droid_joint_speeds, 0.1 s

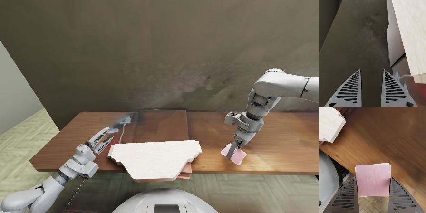R joints 33 -66 -96 -99 66 -79 20, 451 -364 86, -2 0 -100, 60 -80 -2, 91. L joints 70 59 18 -82 48 -21 47, 513 299 153, 87 -48 7, 5 -5 -100, 58. Base. Camera 43 23 675, 81 0 -59, 0 -100 0

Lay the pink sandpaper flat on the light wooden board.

[0.23, 0.30, -0.12, 0.01, 0.65, 0.00, -0.60, 0.28, 0.00, 0.00, 0.00, 0.00, 0.00, 0.00, 0.00, 0.52, 0.000, 0.000, 0.00]
